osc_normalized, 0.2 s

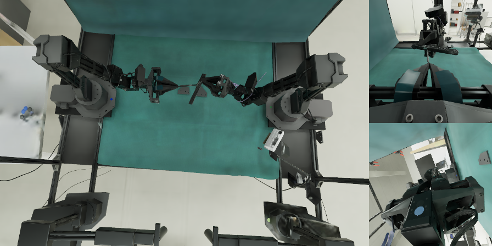R 64 -47 174, 34 94 -1, 0 -1 -100, 7. L 30 74 172, 2 -100 -2, -100 -2 -1, 0. Camera -313 13 1048, 21 1 -98, 6 -100 0

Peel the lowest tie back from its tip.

[0.000, 0.000, 0.000, 0.000, 0.000, 0.000, 1.00, 0.018, 0.010, 0.000, 0.000, 0.003, -0.009, 1.00]
